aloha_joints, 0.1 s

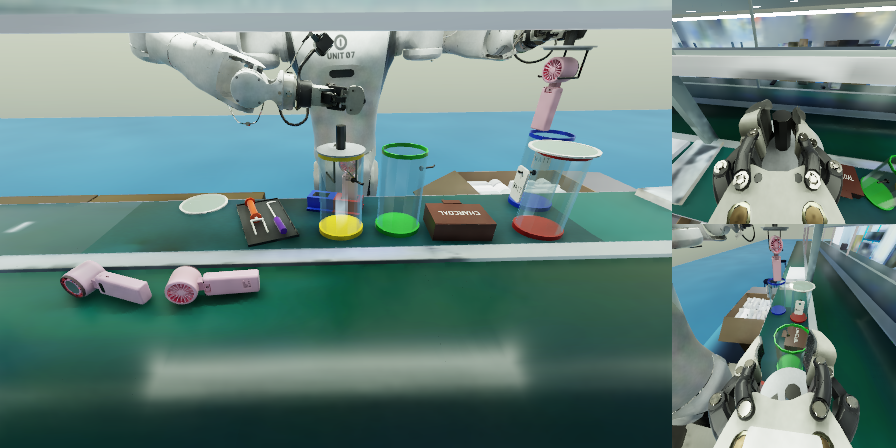R joints 21 -40 -30 -116 -16 -32 -17, 296 45 340, -16 98 -10, 99 16 1, 57. L joints 170 -83 -175 -131 4 -31 9, 176 569 488, 97 20 13, 20 -98 0, 24. Camera 1059 6 441, -87 -2 -50, -2 100 -1
[2.966, -1.451, -3.053, -2.281, 0.067, -0.535, 0.155, 0.20, 0.374, -0.700, -0.524, -2.032, -0.271, -0.560, -0.290, 0.47]

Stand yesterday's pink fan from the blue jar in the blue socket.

[2.876, -1.426, -3.053, -2.337, 0.074, -0.617, 0.084, 0.00, 0.356, -0.763, -0.510, -1.979, -0.259, -0.561, -0.299, 0.48]
